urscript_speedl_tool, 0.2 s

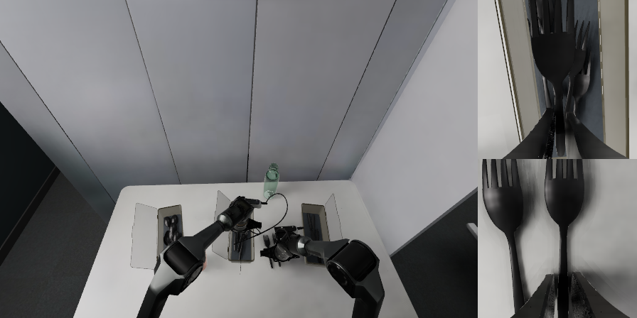R 169 963 356, 0 98 18, 100 0 4, 12. L 6 883 433, -3 99 15, 100 4 -5, 6. Camera 976, 0 73 68, 100 -1 0

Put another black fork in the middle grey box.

speedl(in_tool([0.000, -0.001, 0.002, -0.01, 0.02, -0.01]), a=5) # right
rq_move(255) # right
speedl(in_tool([0.031, 0.049, 0.106, 0.03, -0.04, 0.01]), a=5) # left
rq_move(255) # left
